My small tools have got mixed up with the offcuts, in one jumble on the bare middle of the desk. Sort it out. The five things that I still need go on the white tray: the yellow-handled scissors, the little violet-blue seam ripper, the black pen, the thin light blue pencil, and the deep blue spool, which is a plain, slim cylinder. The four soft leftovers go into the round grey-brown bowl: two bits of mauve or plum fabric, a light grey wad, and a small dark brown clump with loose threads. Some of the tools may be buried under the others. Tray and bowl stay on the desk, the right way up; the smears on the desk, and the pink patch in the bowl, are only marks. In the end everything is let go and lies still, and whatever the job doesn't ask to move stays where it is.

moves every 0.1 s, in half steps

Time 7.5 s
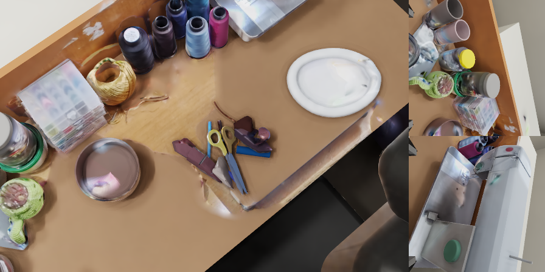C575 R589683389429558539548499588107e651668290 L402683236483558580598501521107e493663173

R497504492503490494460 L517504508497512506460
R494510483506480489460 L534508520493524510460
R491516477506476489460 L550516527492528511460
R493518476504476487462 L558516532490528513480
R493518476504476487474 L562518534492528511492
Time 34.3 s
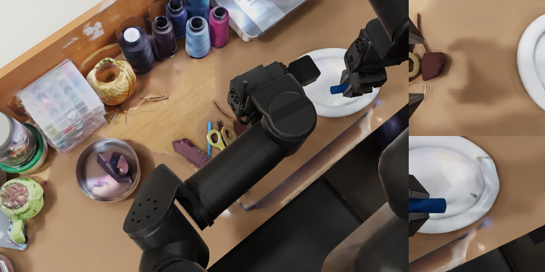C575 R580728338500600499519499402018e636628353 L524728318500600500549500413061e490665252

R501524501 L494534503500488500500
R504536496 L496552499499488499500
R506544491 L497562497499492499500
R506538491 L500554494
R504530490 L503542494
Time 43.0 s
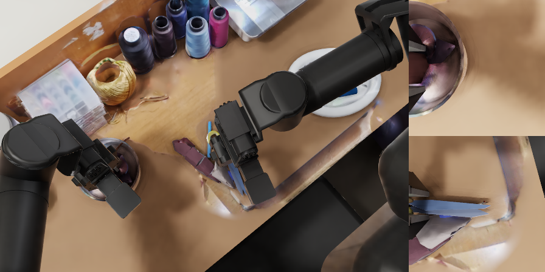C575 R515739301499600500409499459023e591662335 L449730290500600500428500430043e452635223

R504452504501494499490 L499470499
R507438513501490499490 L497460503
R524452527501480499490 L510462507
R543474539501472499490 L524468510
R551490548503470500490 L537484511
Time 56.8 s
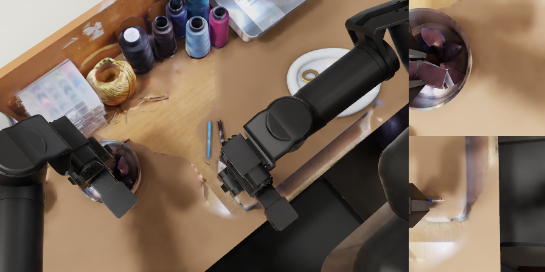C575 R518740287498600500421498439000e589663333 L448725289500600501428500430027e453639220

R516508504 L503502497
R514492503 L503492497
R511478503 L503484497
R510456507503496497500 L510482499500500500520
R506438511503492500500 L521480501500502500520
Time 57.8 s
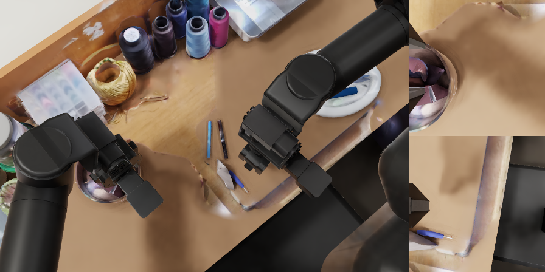C575 R530728298500600500435500424000e598653345 L461722290500600501425500434049e454640217

R541498561501478501500 L549508498499506499500e510522496
R543498559500478500500 L552508498500506500500e511524497
R541498558501478499500 L552506501501506499500
R540498559503480500500 L551504500500506497500
R541498561503480500500 L550506501499506499500
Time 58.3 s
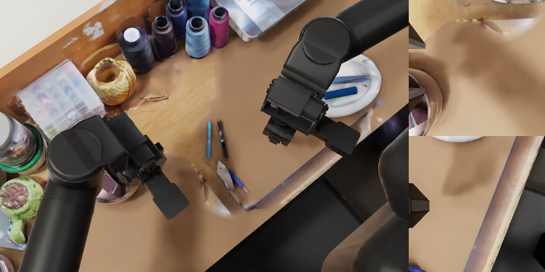C575 R539728311500600500450500413000e605645351 L472723290500600501422500437049e455644217

R543498559501478499500 L552508498500508500500
R540498559501478501500 L552508498500508500500
R541500561501480501500e535478510 L552506498499506499500
R544498561501480499500 L552506498499506499500
R540498559501480499500 L552508498499508499500
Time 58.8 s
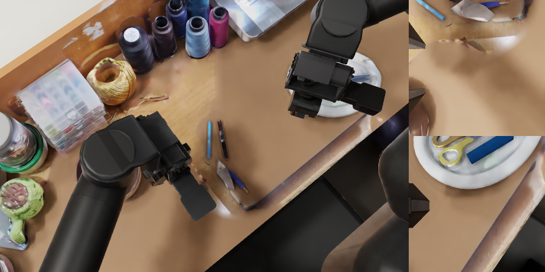C575 R552728326500600499472499404000e615638355 L485724291500600501418500442049e458648219

R538496561501480501500 L552508498499508499500
R538496561501480501500 L552506498500506500500
R538496561503478500500 L552506498500506500500
R538496558503478500500 L552506498499506499500
R538494558501480501500 L552506498499506499500
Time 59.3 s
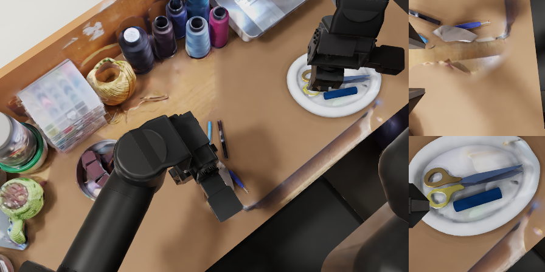C575 R563729340500600500492500400000e622632357 L497726291500600500415500447049e461652221

R540494556500480500500 L552506498500508500500e520526508
R537494554500480500500 L549506498499508499500e520524508
R523496534501488501500 L533504498
R521498527503490500500 L524502499
R523498528500488500500 L525504497500502500500
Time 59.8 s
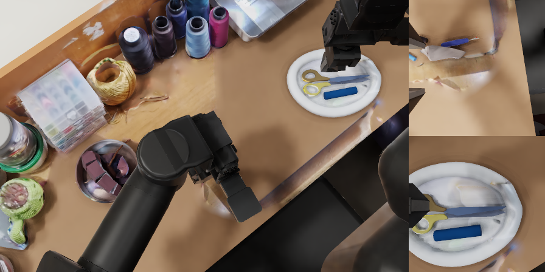C575 R570728351499600500506500400000e628627357 L506727291500600500413500450049e464656223

R523496528501490499500 L528504497
R520498523501492499500 L523502497500504500500
R511498511 L514502497
R509498511500494500500 L511502497
R507498513500492500500 L511502497
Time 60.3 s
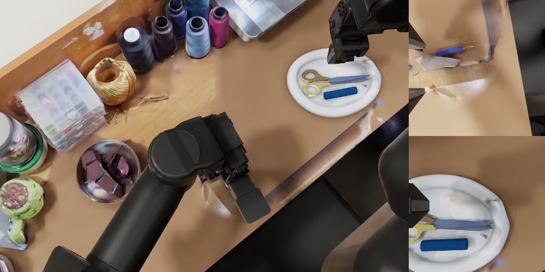C575 R574728355500600500513500401000e631624357 L510727291500600501412500452049e465657225

R510498513500494500500 L511502497499502499500
R507498510501494501500 L511502497e497494508
R507498510 L510502499e496494510
R509500508500496500500 L507500499499502501500
R507500510500494500500 L510500499
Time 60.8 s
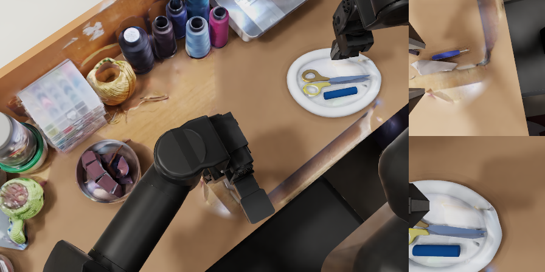C575 R576728358499600500518500402000e632623356 L512727291500600500412500453049e465657226

R504498507 L507500499
R501498504
hold
hold
hold
L497510503486500492489
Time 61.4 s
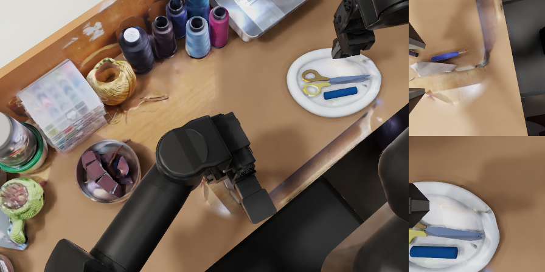C575 R576728358499600500519500402000e633622356 L513728291502600498411500454047e466657228

L493518507473498485489
L483524514469496486492
L486526511467496485500
L487534510475496489500
L486542509482496493500
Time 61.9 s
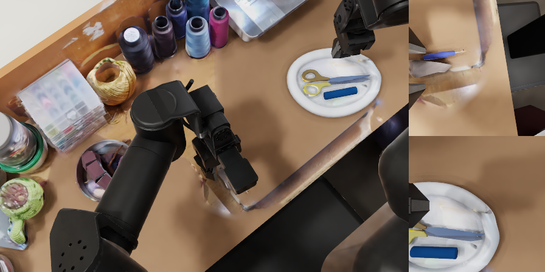C575 R576728358499600500519500402000e633622356 L511733293515596474412501452038e470656240

L494542503490498496500
L494536503
L497520500500500500462
L500508497500500500462
L500502497499500499476
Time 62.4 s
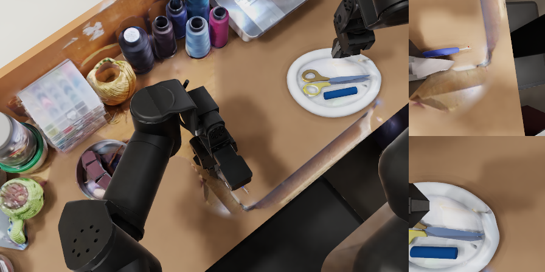C575 R576728358499600500519500402000e633622356 L510740293517594471413500451013e473657245

L500502497499500499488
L500490497500500500488
L499476499500500500488
L499460499
L497448503
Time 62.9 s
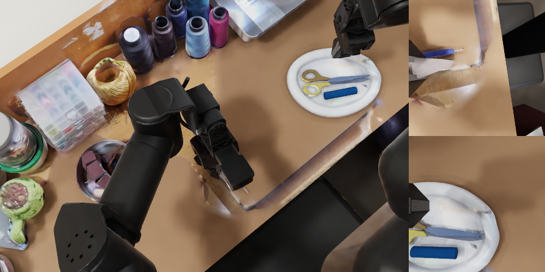C575 R576728358499600500519500402000e633622356 L511734292517594470413500451013e471656243

L497440506
L496438504e470468496
L496446504e469464500
L493454501
L494474500
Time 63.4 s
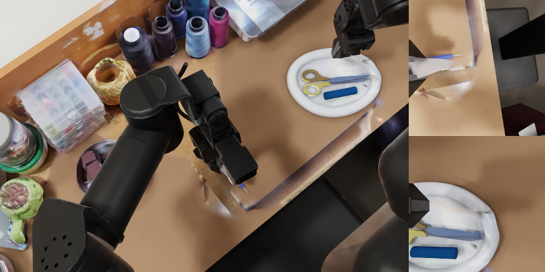C575 R576728358499600500519500402000e633622356 L511721293517594470413501451013e465650242

L496492501
hold
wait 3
R487500484500508500524 L486498503503496503490
R476498470500518500524 L476498504504494504490
R460498463503522500518 L466496506506494506490
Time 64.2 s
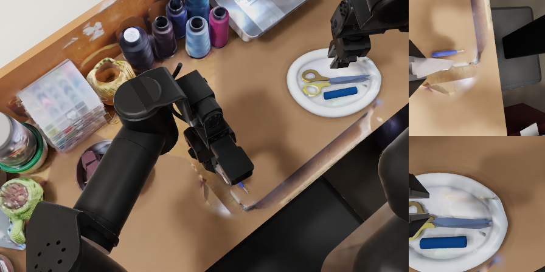C575 R573727353500600499510499401021e630625357 L507721293516595472414499449013e464649240

R455500458503522500505 L460494506507494504490e477472492
R452502452501520501500 L456492507507494504490e476468490
R456502453501520501500 L451494504506496506490
R455502452503522500500 L453496504506496506490
R455500452501522499500 L452496506506494506490
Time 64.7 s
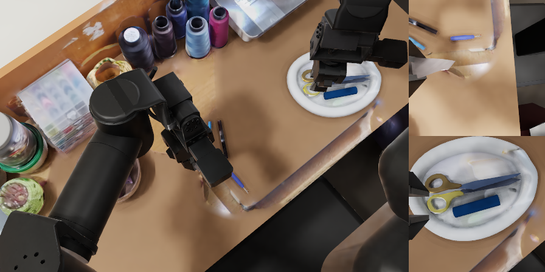C575 R561727340500600499490499400024e621632356 L496720294513597478416499445013e459644237

R455502452500522500500 L452496509507494504490
R455502455503522500500 L451496507506494503490
R456502451501520499500 L451496507506494503490
R459502448501520499500 L451496507506494506490
R460502449501522499500 L451498507506494506490
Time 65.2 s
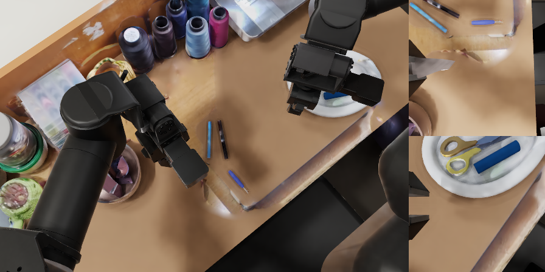C575 R549727327499600500470500405024e613639355 L484719296510598484419499441013e457641234

R460502446500520500500 L451498507507494504490
R460502446501520499500 L451498507507494504490
R459500445501520499500 L451498507507494504490
R457500444500520500500e473544473 L452498506506494506490
R459498445500522500500e474546469 L451498504506494506490
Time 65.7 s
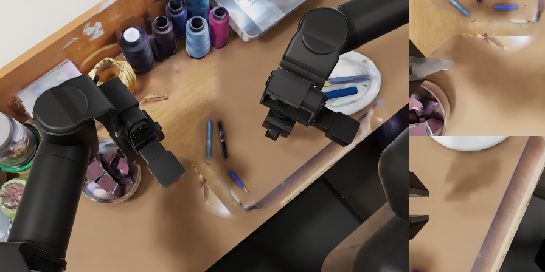C575 R539727314499600501453500411024e607646351 L473719297507599490422499437013e455639231

R457500444499522499500 L451498507506494503490
R457500444499520499500 L451498507506494503490
R457500446501522499500 L451498507506494506490
R463500449501520499500 L453498504506494506490
R479500468500512497500 L470498504504496501490
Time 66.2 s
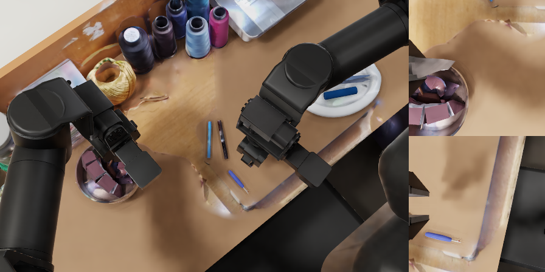C575 R527727300498600500437499423024e598655343 L461719299504600495425499434013e454637230

R482500476500510497500 L476500504504496501490
R477498477501512499500 L476500504
R480498475501512499500 L476498501503496503490
R486500480501510499500 L480498503
R494500489 L489500503
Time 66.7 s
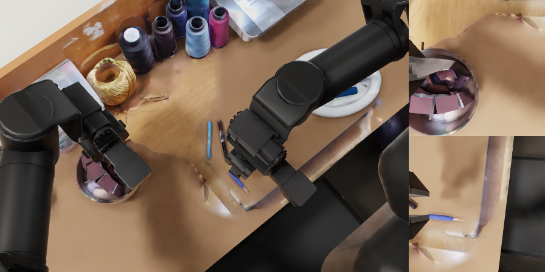C575 R522727293498600500430499429024e593659339 L455719299502600497427500432013e453636229

R496500493500506497500e486496500 L492500503501498501490
R493500493503508497500e484494501 L493498504
R491500492501504499500 L493498504504498501490
R496500490501504499500 L492500503
R496500493501506499500 L494500500
